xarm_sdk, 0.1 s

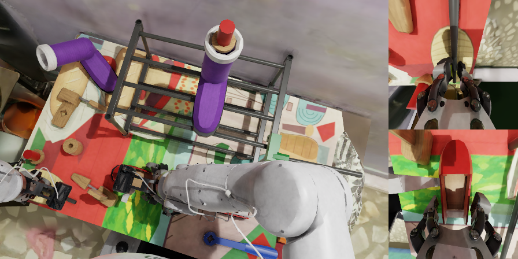R 235 137 23, -3 49 -87, 100 4 -1, 82. L 123 438 12, 0 -1 -100, -100 7 0, 11. Camera 221 -5 960, 21 7 -98, 30 -95 0
right.set_servo_cartesian([235.1, 137.4, 22.7, -179.4, -29.5, 92.0])
right.set_gripper_position(577)
left.set_servo_cartesian([123.1, 438.2, 11.9, 179.9, -0.3, -94.1])
left.set_gripper_position(74)

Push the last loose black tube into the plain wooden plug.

right.set_servo_cartesian([235.8, 122.0, 52.3, -179.4, -29.5, 92.2])
right.set_gripper_position(575)
left.set_servo_cartesian([125.7, 437.6, 35.8, 181.4, -1.3, -93.1])
left.set_gripper_position(0)
